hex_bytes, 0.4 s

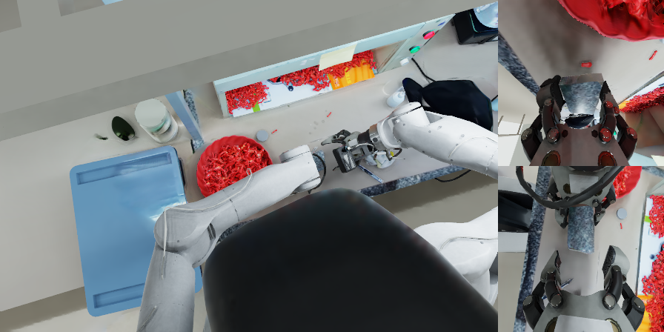R 244 926 201, -68 71 -18, -40 -16 90, 82. L 162 984 171, 15 97 16, -37 -9 92, 67. Camera 1040, 0 98 18, 100 0 0

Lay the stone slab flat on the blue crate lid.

80780A7FB8038047F75177A48136578037FF84BC7F
